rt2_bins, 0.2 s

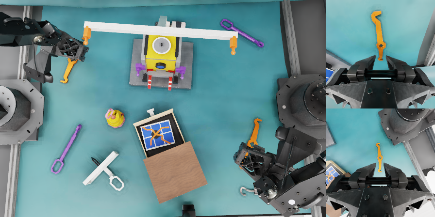R -142 -266 118, 45 -23 -86, -45 -89 0, 26. L 201 278 36, 23 -12 -96, 44 90 0, 35. Camera -150 0 778, 20 -1 -98, -2 -100 0

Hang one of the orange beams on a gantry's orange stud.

0 128 128 128 128 128 128 149 128 128 124 128 128 128 107
